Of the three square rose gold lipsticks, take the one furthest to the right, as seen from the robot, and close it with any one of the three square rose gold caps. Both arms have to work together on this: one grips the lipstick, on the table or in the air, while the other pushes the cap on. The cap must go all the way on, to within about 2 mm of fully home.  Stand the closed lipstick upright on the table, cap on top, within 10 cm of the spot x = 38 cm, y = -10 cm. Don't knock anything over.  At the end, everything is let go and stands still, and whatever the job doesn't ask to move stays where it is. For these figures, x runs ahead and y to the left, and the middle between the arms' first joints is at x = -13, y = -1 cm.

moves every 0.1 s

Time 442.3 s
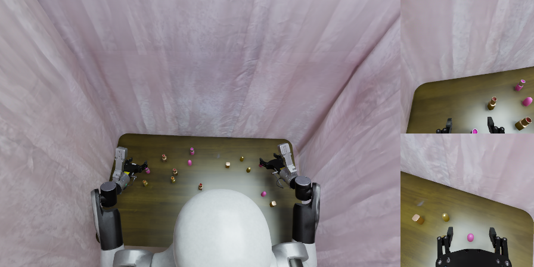C560 R587762373472557577594500534070e600752248 L426761364518558579598497480069e427750240

R491500499500500500494 L514500495500503500495
R483501499500499500494 L529500489500507500495
R484500499 L526502490500506500500
R485501499500499500493 L525503490500506500493
R482502499500499500494 L531503488500508500494
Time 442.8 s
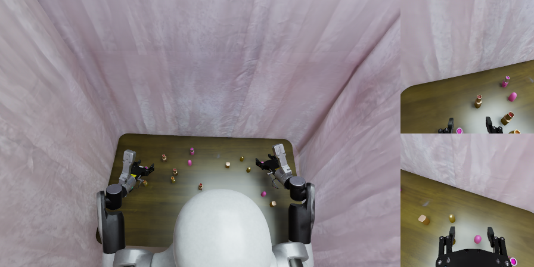C560 R580763372471558576593500536061e598753248 L438761360526558577595497470062e428750236

R477502499 L535503486500509500500
R485501500 L523503490500505501500
R484501500501499500494 L523504490500505501494
R481503499501499500494 L531504488500507500494
R475505498 L536505486500509500500
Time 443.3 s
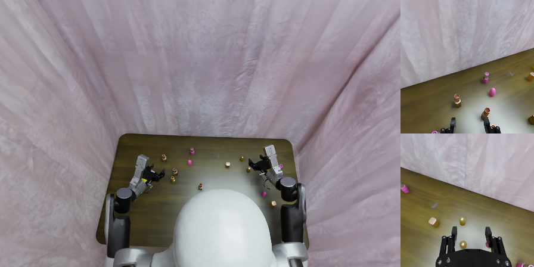C560 R572764371470557576593500537055e594754247 L451762355533558574592498460055e429749233

R484504499 L524504491500506500500
R484504499500499500493 L523505491500506500493
R481506499500499500494 L529505488501507500494
R476507498 L535507485500508500500
R484504499 L523505490500505500500
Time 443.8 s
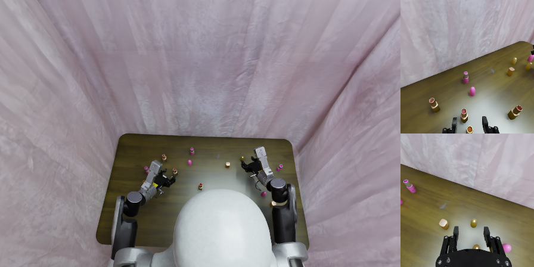C560 R562768370469558576593500538049e589756246 L466765350543558569586499448049e429749229

R484505499500498500495 L523505491500506500495
R482508499500498499495 L529508489500507500495e496497497
R478510498 L534509486500508500500
R485508498 L523506490500506500500
R485509498 L522507491500506500500
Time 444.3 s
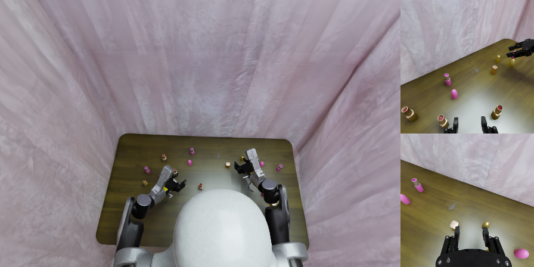C560 R553771370468557575592499540045e585756245 L480768345551557564579499439045e429748228

R484512499500499500500 L528510489501507501500
R480514498 L531512487500507501500
R487511498 L522509490500505500500
R489509498 L518508493500504500500
R491509499 L516509494500504500500
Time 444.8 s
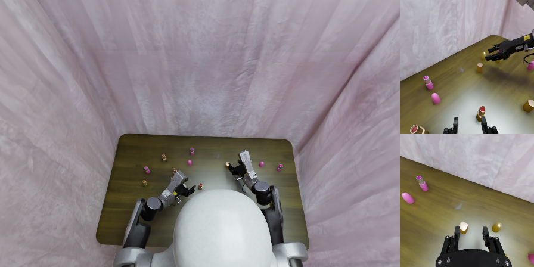C560 R546775369467557575591500541045e582757244 L491773341556558559573500432045e429748228

R492509499e502499499 L515508494500504499500
R493508499e505499500 L512506496
R495507499 L510505497500502500500
R496506499500499500500 L508504497
R497505500 L507503498500502500500
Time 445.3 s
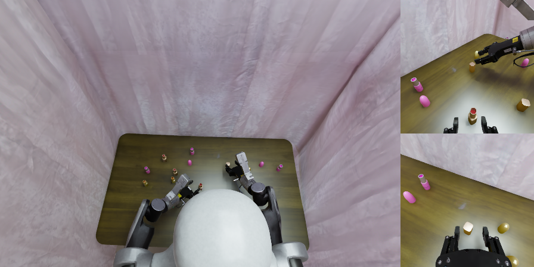C560 R543778369466557575591500541045e582757244 L496776339559558557570499429045e430749228

R497505499 L507503498
R497505499 L507502498501502500500
R496505499 L507502498
R498504500 L504502499
R499502500e505499501
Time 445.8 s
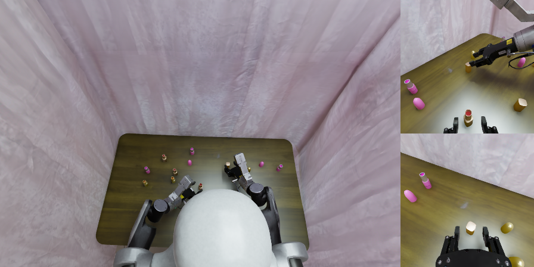C560 R542780369466557575591500541045e582757243 L499777338560557556569500427045e430749229

Re505499501
hold
hold
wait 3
R497509506500499500500 L505512505500501500500
R496516511 L509522510500502500500
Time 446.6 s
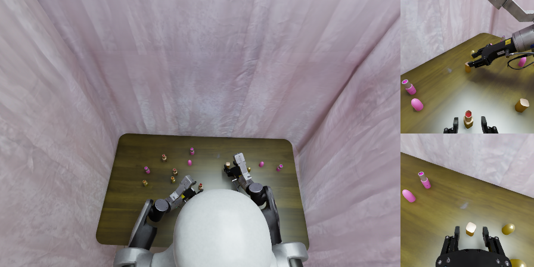C560 R541782370466557575591500542045e583757244 L500781339560557556568500426045e431749230

R497513509 L508518508
R497510506500499500500 L505514506
R497511505 L504514504500501500500
R498512504 L504515503
R498509504499499500500e505500505 L503512503
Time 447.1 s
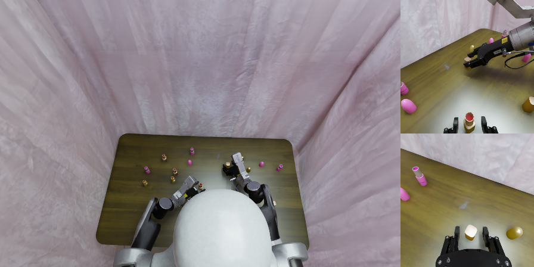C560 R540788373465557574590500543045e583757247 L503788342561557555567500425045e433751233

R498507503e506499505 L503509502500501500500
R501503503 L501505502
R500504501 L501505501
R500504501 L501506501
R500506501 L501507501
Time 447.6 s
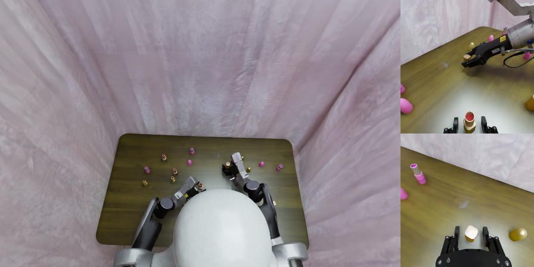C560 R540791374464558573590500544045e584757249 L504792343562557554566500425045e434751234

R499506501 L501506501
R499504501 L501505500
R499502500500500500460 L500503500500500500460
R500500500501500500460 L500501500500500500460
R500500500500500500468 L500500500500500500469
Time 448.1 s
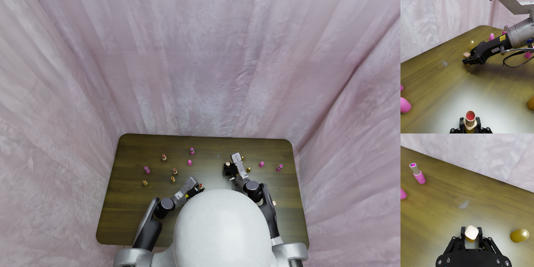C560 R539792374464557574590500544022e584757249 L504794343562557554566500425022e434751235

R500501499500500500479 L500500500500500500479
R500501500500500500479 L500500500500500500479
R500501500500500500479 L500500500500500500479
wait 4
R500483500 L503485504500503500490
R500467499 L507471508500506500490
R498457500501496501490 L512472517501510500490
R497458500501492501490 L516484520501512500490
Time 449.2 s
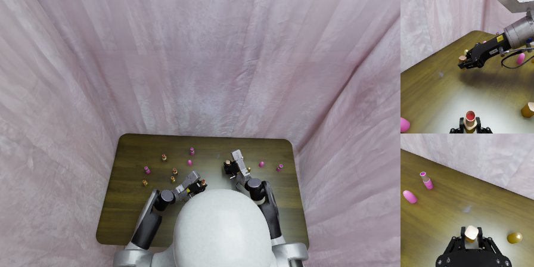C560 R538783373462558572589501546022e585757250 L507786345566557548559499419022e432752241

R500462501502493500490 L514491520501511501490
R498471499502489500490 L517494523500514500490
R495480495501484500490 L521496527500517500490
R501488498501489498490 L513496522501511500490
R500493498501489499490 L515497520501511500490
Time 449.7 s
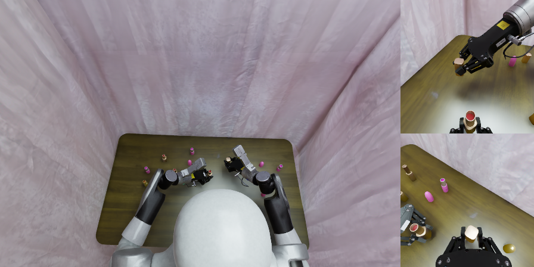C560 R537771371447558562576501565022e598753258 L516784357576557529536499407022e433750266

R494496494500484500490 L521502522500516500490
R500498498501490499490 L515498521501511500490
R500499499501491499490 L513501519501509500490
R496500495500488500490 L515507516500512500490
R499499498500490500490 L515505518500511501490
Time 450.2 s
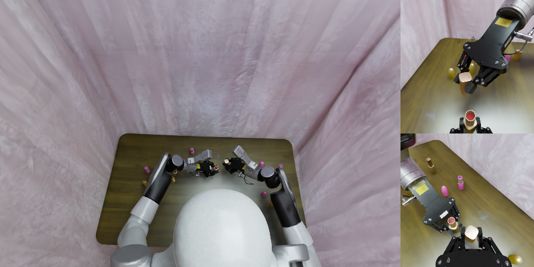C560 R535771368435557550561500579022e606748263 L524787365581557511514500401022e439744285

R499499499500494500490 L509502514500506501490
R498500499501494500490 L505506508500504500490
R497502498501493500490 L503510504e502491512
R499502498500494500490 L503510503500502500490e500491511
R499501498500495500490 L500508503
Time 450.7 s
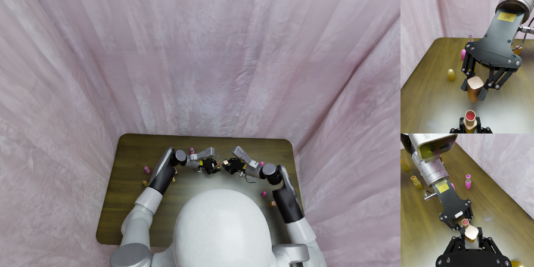C560 R534772367430557542552500586022e609746266 L527790369582557506508500400022e443739293

R499500499500496500490 L501506503500501500490
R498501499500496500490 L503505502
R498500499500496500490 L502506502499502500490
R499500499500496500490 L502506502e503492509
L502503502
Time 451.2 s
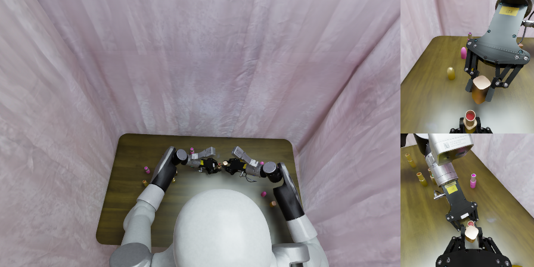C560 R533773367427558538546500589022e610745268 L528793370582557504505499400022e445737296

L499501501
L498500501
L498500501
hold
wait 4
R497500501501500502490
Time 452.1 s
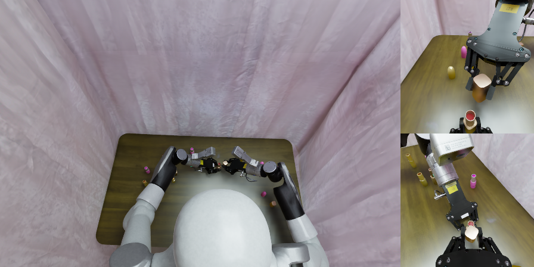C560 R533772367427557537545500589022e610745269 L528794370582557504505499400022e445737296

R494500503502500504490
R494502504502500505490
R494502504502501505490
R495502504502501505490
R496502502501500503490
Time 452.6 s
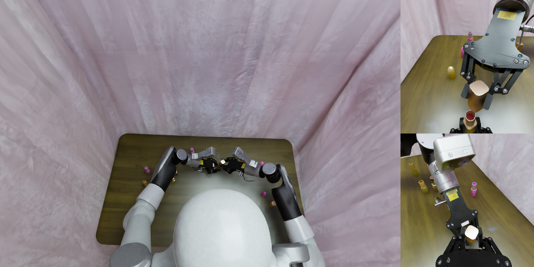C560 R530772368422549539545500589022e607747268 L528794370582557504505499400022e445737296

R497503503501501503490
R495503503503501505490
R494505503502501506490
R496505502501501504490
R498505502
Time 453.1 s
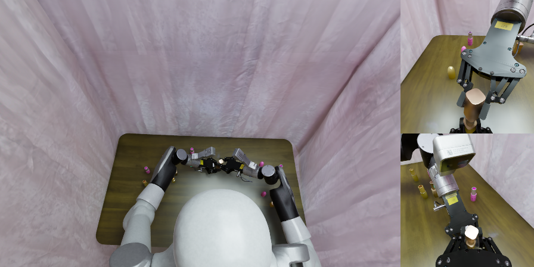C560 R527773369419542541545500589022e605749267 L528794370582557504505499400022e445737296

R499506501
R499506501
R499505500
R499505501499500498490
R499505501498500496490
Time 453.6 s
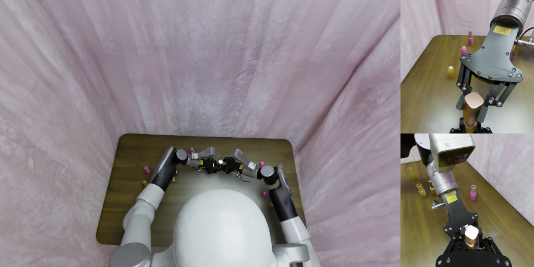C560 R527775370420544541545500589022e604749267 L528794370582557504505499400022e445737296

R498504501496500493490
R498504502494500490490
R498503502496500491490
R498502502497500493490
R498505501498500497490
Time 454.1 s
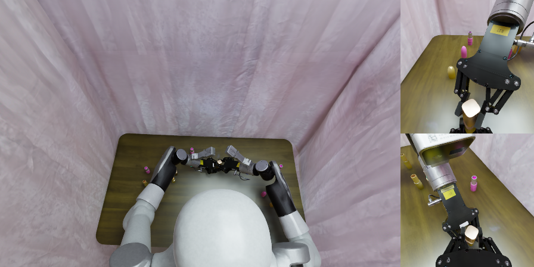C560 R526778370427557537546500589022e605747272 L528794370582557504505499400022e445737296

R499505501
R500507500
R500508500
R499509500
R499510500
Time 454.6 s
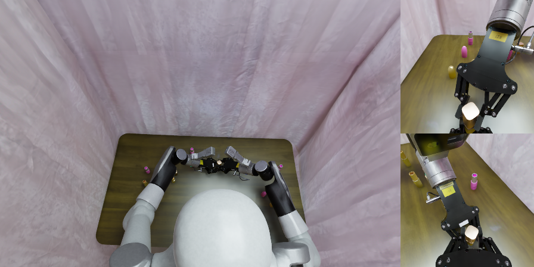C560 R526781371427557537545500589022e604747272 L528794370582558504506500400022e445737296

R500510500
R500509499
R500506499
R500504500
R500504500
R500500500
hold
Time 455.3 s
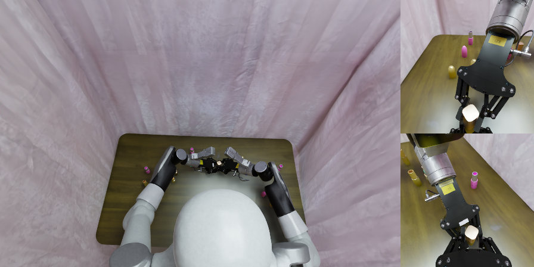C560 R526782370427557537545500589022e604748272 L527794370582558504506499400022e445737296

hold
hold
hold
R500501500500500500523 L501500500500500500523
R500501500501500500523 L501500500500500500523
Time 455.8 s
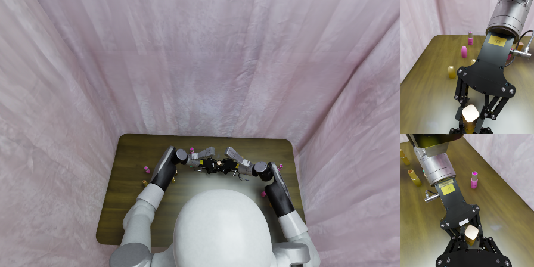C560 R526782370427557537545500589032e604748272 L528794370582557504505499400032e445737296

R500500500501500500519 L500500500500500500519
R500500500500500500505 L498500501500500500505
hold
hold
hold
R506485497 L486489500
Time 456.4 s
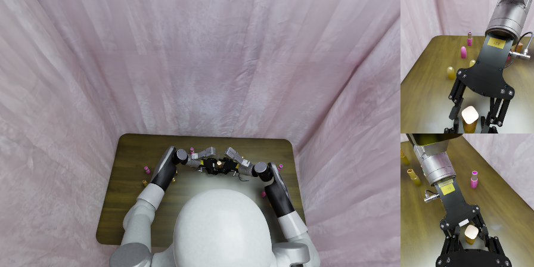C560 R526782370427557537546500589043e605747272 L527792370582557504505499400043e444736296

R513471493 L472477500
R518464492 L464471501
R518464491 L465470499
R511478494 L479483499
R505493498 L492496500e490495500
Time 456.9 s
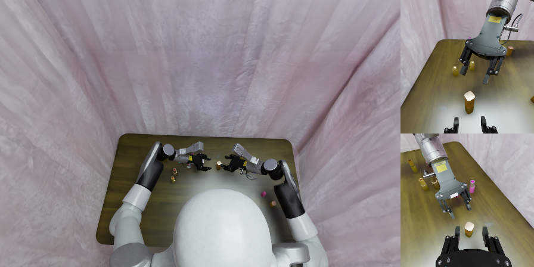C560 R533767368427557538546499589043e610744270 L514781369582557504505499400043e432735294

R501502498 Le495497501
hold
hold
hold
hold
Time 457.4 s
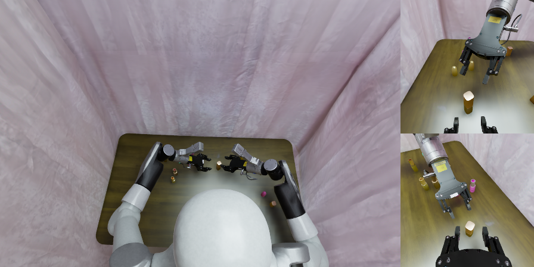C560 R533767367427557538546500589043e610744270 L514781369582557504505499400044e431734294

hold
hold
hold
hold
hold
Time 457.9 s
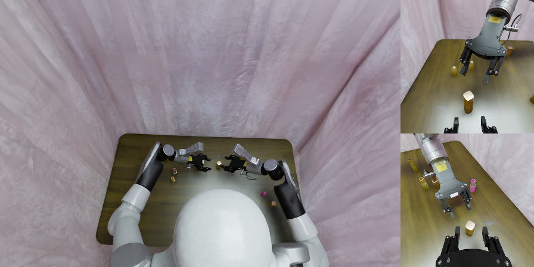C560 R533767367427557538546500589043e611744270 L514781369582557504505499400044e431734294

hold
hold
hold
hold
hold
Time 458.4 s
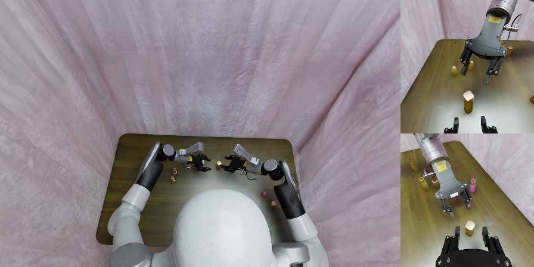C560 R533767367427557538546500589043e611744270 L514781369582557504505499400044e431734294

done
